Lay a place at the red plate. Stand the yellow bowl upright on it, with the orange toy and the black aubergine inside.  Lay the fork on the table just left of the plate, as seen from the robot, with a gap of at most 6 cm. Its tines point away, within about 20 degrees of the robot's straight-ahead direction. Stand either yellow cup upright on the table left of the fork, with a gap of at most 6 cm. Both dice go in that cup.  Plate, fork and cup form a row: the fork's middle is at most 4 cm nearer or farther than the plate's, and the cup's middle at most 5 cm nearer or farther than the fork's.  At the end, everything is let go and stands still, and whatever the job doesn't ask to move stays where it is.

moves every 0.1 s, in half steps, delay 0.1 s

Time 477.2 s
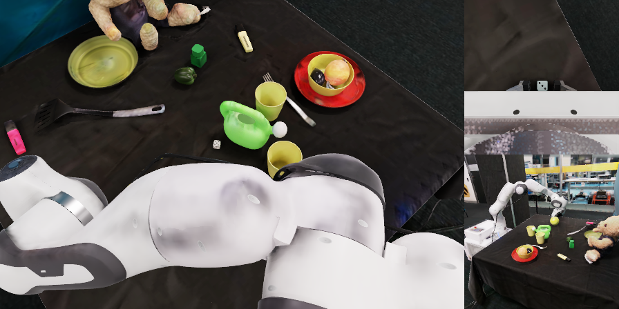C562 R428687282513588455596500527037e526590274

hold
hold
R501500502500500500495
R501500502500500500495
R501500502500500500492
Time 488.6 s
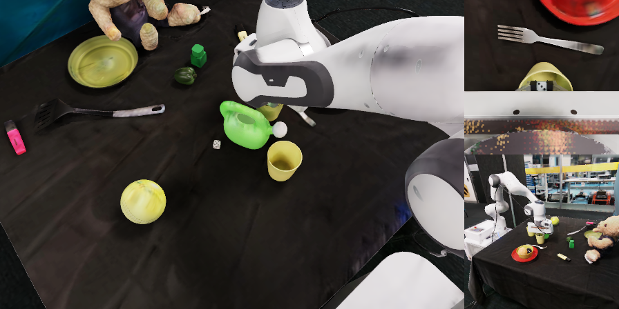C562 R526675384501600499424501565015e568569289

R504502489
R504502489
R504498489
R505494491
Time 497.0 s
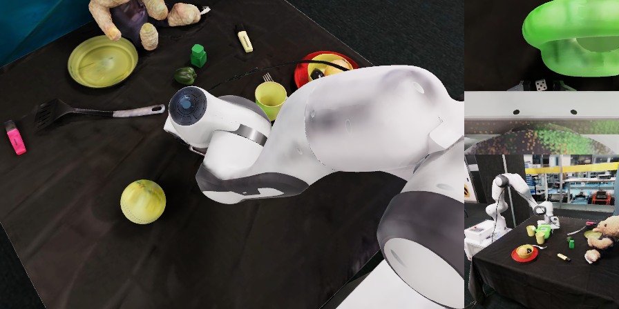C562 R494687359514595528409501542036e557569283

R500500500501500502495
R502500499500500500495
R502500499500500500492
R503500501500500500492
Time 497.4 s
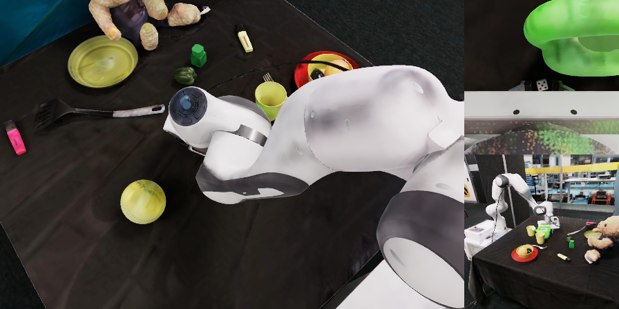C562 R494687360513595528409500541031e557569283

R503500501500500500492
R502500499500500500492
R502500499500500500492
R502500499500500500492
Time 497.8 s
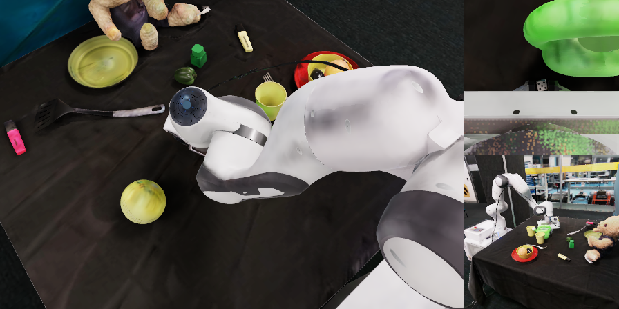C562 R494687360513595528409500541019e557569283

R502500499500500500492
R502500499500500500495
R502500499500500500495
R502500499500500500506
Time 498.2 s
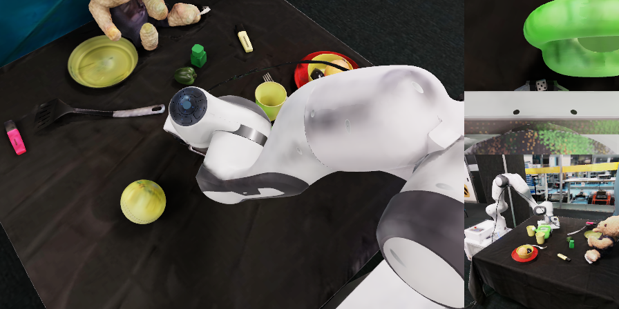C562 R494687360513595528409500541017e557569283

hold
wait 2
R499480494
R496460486
R493422479
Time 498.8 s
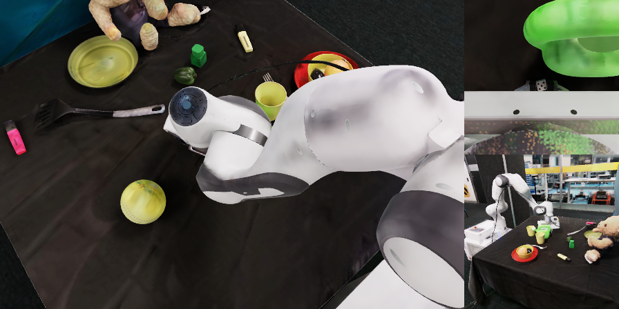C562 R494686360513595528409500541017e558569283

R491384471
R503356479494502501500
R519342489488504503500
R542350509481504507500
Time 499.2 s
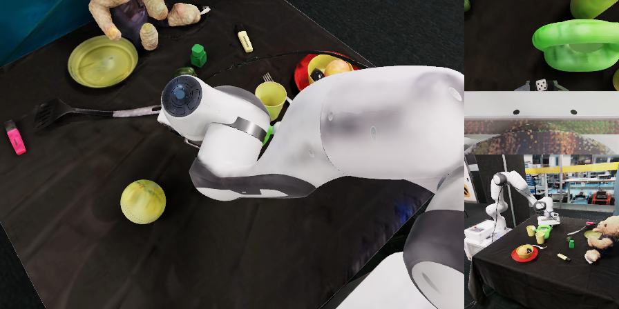C562 R493674359513595529410499543017e561565278

R559364528478504510500
R573388543475504512500
R580408553473504513500
R577434552475502512500
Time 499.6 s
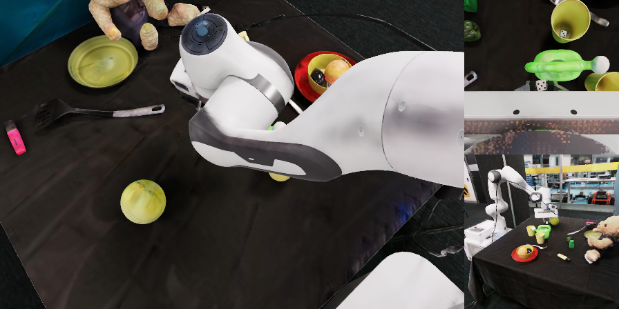C562 R503654365511597522411499546017e569560271

R569454550477502513500
R557468542477500513500
R549488539477500513500
R545506541477500513500
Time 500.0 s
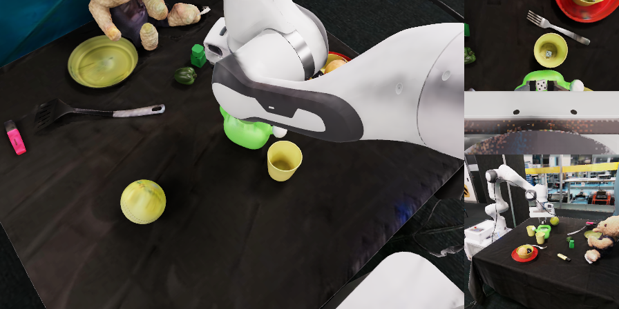C562 R517648375508599514413500550017e572560272

R542518542477500513500
R526538537480498514500
R511546528482498513500
R498546519484498512500
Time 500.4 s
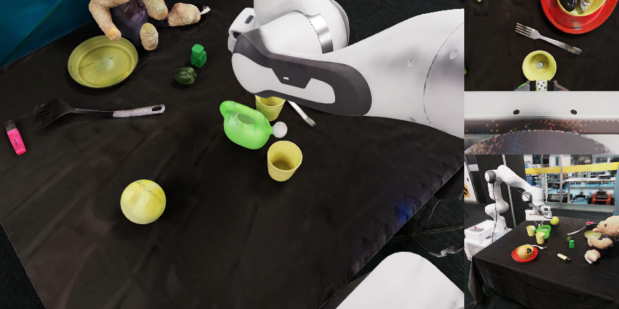C562 R527652380506600507414501552017e573561276

R489538514488496512500
R486528513490496511500
R485516511492496512500
R484510508492496512500
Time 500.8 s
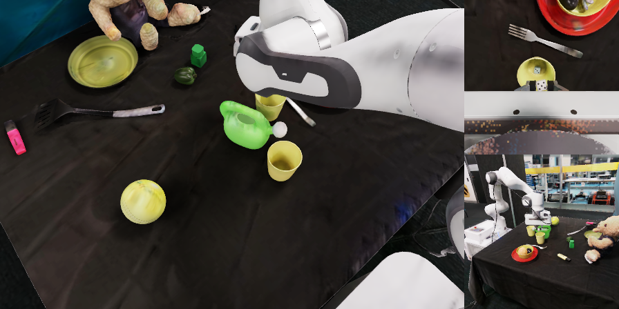C562 R529659382505600503415503553017e572563280

R481508507494496511500
R480510505494496511500
R480514505494496511500
R482516504494496511500
